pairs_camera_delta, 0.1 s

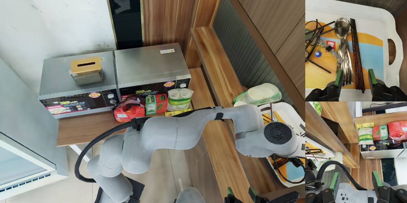R 288 296 653, 4 -29 96, -100 1 4, 60. L 562 218 828, 58 37 73, 35 69 -63, 48. Camera 1331, 0 -52 -85

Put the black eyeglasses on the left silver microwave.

R: position x=+0 y=+0 z=+0 grip=-1 | L: position x=-35 y=-38 z=+12 rotation rx=+5.2 ry=+1.8 rz=+7.3 grip=+7
